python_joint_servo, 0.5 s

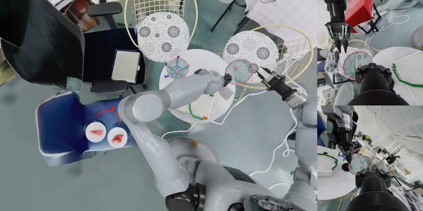R joints -31 50 14 108 1 -25 -48, 599 -105 308, 68 63 -38, 70 -40 59, 25. L joints 122 55 -77 -102 -38 4 20, 539 -4 208, 33 -54 -77, -71 40 -58, 5. Camera 221 327 1141, 12 2 -99, 20 -98 0
right.servo_j([-0.545, 0.865, 0.239, 1.881, 0.014, -0.429, -0.835])
right.gripper.move(0.025)
left.servo_j([2.129, 0.962, -1.349, -1.773, -0.659, 0.078, 0.345])
left.gripper.move(0.005)

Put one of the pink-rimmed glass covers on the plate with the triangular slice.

right.servo_j([-0.511, 0.875, 0.217, 1.862, 0.005, -0.429, -0.846])
right.gripper.move(0.024)
left.servo_j([2.128, 0.964, -1.352, -1.771, -0.660, 0.079, 0.342])
left.gripper.move(0.000)
